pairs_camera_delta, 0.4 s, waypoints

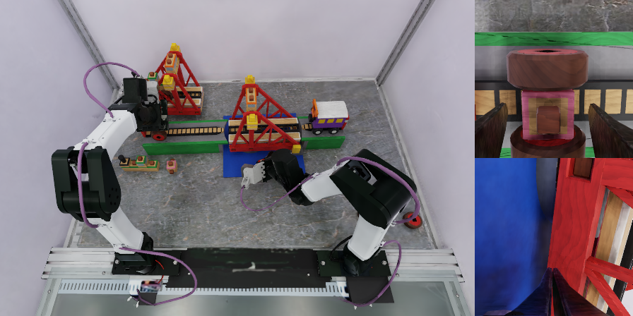R 117 -14 933, -41 -41 82, -12 -86 -49, 0. L -277 -113 924, 2 -15 99, 100 -3 -3, 54. Camera 850, -3 -49 -87

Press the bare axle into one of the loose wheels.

R: position x=+0 y=+0 z=+0 | L: position x=-1 y=-6 z=-37 rotation rx=+0.1 ry=+0.0 rz=+0.0 grip=+1
